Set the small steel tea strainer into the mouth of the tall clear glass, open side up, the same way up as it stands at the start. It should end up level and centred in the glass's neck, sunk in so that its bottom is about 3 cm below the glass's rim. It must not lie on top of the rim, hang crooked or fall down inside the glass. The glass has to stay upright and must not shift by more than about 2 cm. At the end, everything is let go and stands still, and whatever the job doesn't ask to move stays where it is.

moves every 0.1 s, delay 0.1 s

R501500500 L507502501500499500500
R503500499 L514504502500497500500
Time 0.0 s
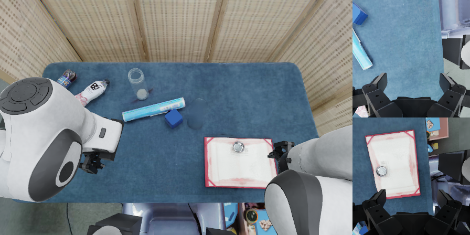C569 R569645260500600497484497401085e553556145 L448644276501600495484496401085e428556163

R506500498 L533510505500494500500
R510500497 L552516507500490500500
R515500495 L573524509500486499500
R520500493 L584530511499483499500
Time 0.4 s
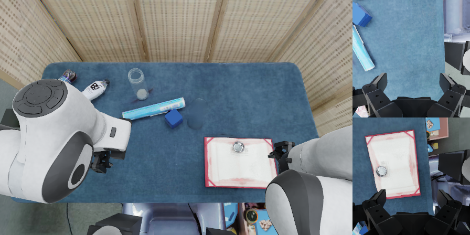C569 R569645260500600497484497401085e553556145 L455645277501600498490498401085e429556165

R524500491 L589534513498480499493
R527500490 L591534514497478499493
R530500488 L591533516497476499488
R531500487 L592532517497475498494
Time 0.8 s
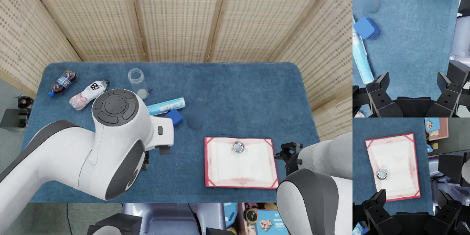C569 R575645259498600497483497402085e552556145 L482653280500600500512501401077e435551177

R532500486 L593532516497473498490
R533500485 L593532515497472497495
R533499484 L592533515497471498491
R533499483 L590534517497471499495
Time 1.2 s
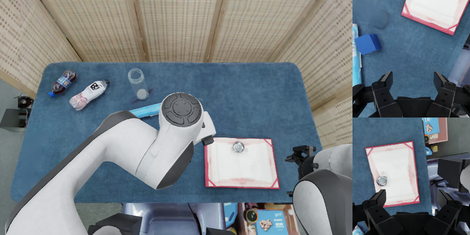C569 R583645257498600497483497402085e552556145 L505660282501600501536501407067e442549193

R533499483 L588536519497472500491
R533498484 L588538521497473500495
R532498484 L589541520497475499490
R531498485 L590544519497476499495
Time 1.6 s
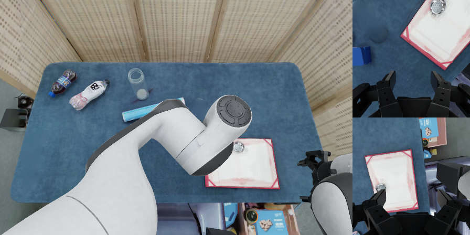C569 R592645253498600497483497402085e552556145 L532669286500600502563501422057e452553216

R530498486 L590548517498478499490
R528498487 L588550517498480500495
R526499488 L579553517498483501493
R525499489 L570555517499486501500
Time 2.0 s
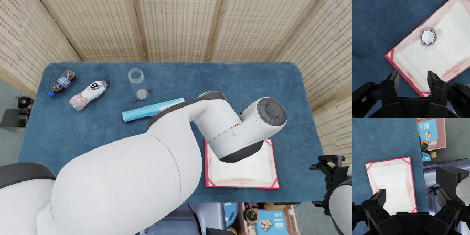C569 R599645251498600498483498402085e552556145 L557680289502600501578499437047e463564235

R522500490 L551551515499490502500
R520500491 L536545514500493502500
R517501492 L520534512500496502500
R514501494 L511525510501498502500
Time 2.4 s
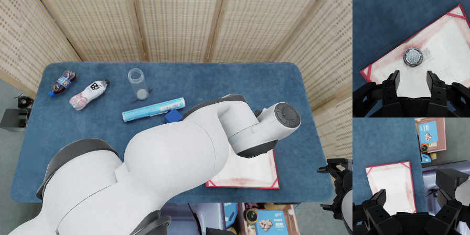C569 R604644249498600498483498402085e552557145 L570694290502600499583498444045e474576244

R512501495 L505514508
R510501496 L503508507
R509501496498498498500 L502505505
R508502496498498498500 L502504504
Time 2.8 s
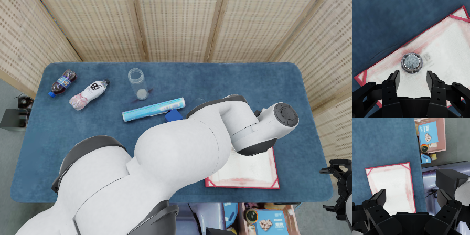C569 R604644249498600499483498402085e551557144 L571696292502600498583498444045e476579246

R508502496 L502505503
R507502497 L501505503
R505502498 L502505502
R503502499 L502505502
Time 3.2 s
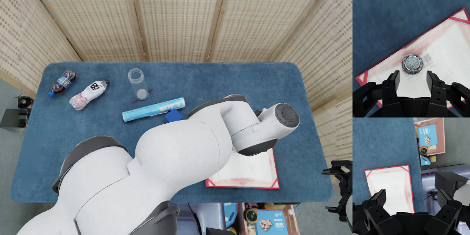C569 R606644248500600498484498401085e551557144 L571696292501600500583499444045e476579246

L501504501
L500502501
hold
hold
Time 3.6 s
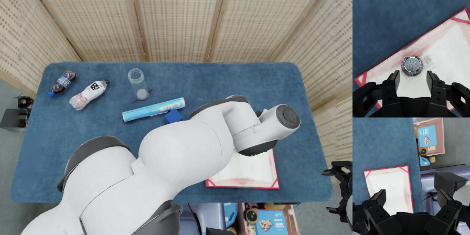C569 R606645247500600497484497401085e552556145 L572698292500600500583500444045e477580246

hold
hold
hold
hold
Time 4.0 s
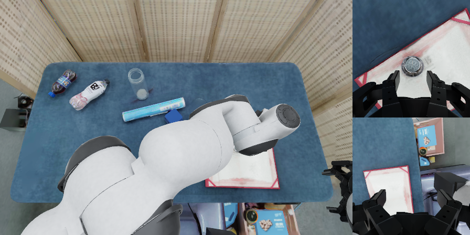C569 R607645248500600497484497401085e552556145 L572698293500600500583500444045e477580246

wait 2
L499505500
L500512501500499500500
L500519501500497500487
L500525502500496500487
L502525502500497499480
L504523502500498499492
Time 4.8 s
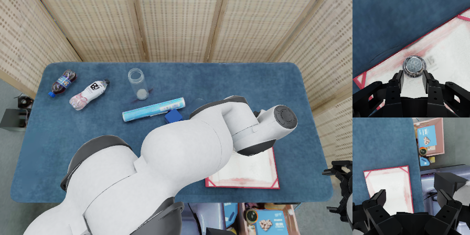C569 R607645248500600497484497401085e552556145 L571701293499600499584501446032e478581247

L505517502501499498493
L506513503
L507508503
L506505503
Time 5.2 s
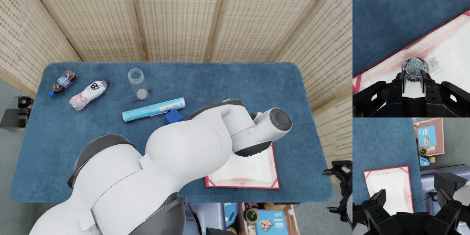C569 R607645248500600497484497401085e552556145 L570706292499600499585501447024e479584248

L506503503
L505503503
L505503503
L504503502
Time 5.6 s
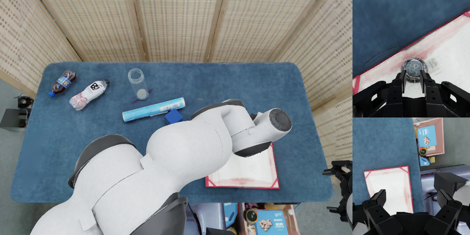C569 R607645248500600497484497401085e552556145 L571706293499600500585500447024e479584248

L503503501
L502502501
hold
hold
